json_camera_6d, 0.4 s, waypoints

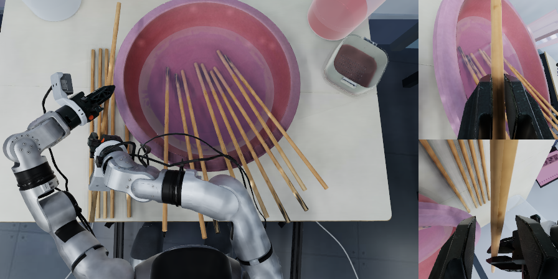R -240 -5 663, -47 -38 80, -82 -14 -55, 36. L -229 -116 679, 57 -61 55, 69 -1 -73, 10. Camera 859, 7 -21 -97
{"right": {"position": [-0.240, -0.005, 0.663], "rotation": [-0.319, 0.915, 0.248, -0.822, -0.137, -0.552], "gripper": 0.036}, "left": {"position": [-0.229, -0.116, 0.679], "rotation": [-0.455, -0.790, -0.412, 0.686, -0.015, -0.728], "gripper": 0.010}}

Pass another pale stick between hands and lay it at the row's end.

{"right": {"position": [-0.203, 0.013, 0.620], "rotation": [-0.250, 0.932, 0.263, -0.855, -0.085, -0.512], "gripper": 0.036}, "left": {"position": [-0.233, -0.117, 0.686], "rotation": [-0.432, -0.795, -0.426, 0.730, -0.031, -0.683], "gripper": 0.000}}
